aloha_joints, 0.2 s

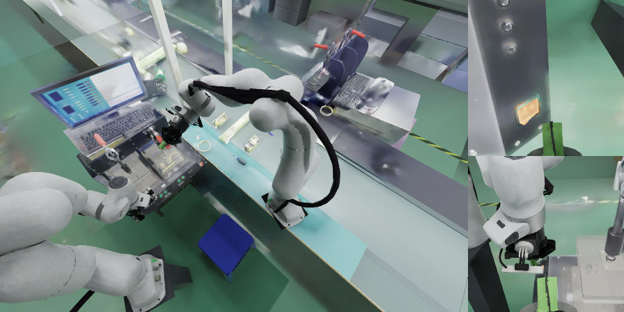R joints 21 15 6 -117 78 105 -128, 419 85 287, -37 88 -29, 92 39 -1, 0. L joints -39 -2 32 -172 37 161 27, 259 346 2, -7 18 -98, -94 -34 0, 0. Camera -204 11 1035, 47 -24 -85, -45 -89 0
[-0.688, -0.037, 0.555, -3.007, 0.649, 2.815, 0.470, 0.00, 0.364, 0.263, 0.100, -2.038, 1.356, 1.838, -2.236, 0.00]

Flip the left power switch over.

[-0.689, -0.009, 0.560, -2.991, 0.630, 2.828, 0.491, 0.00, 0.360, 0.301, 0.095, -2.031, 1.387, 1.874, -2.276, 0.00]
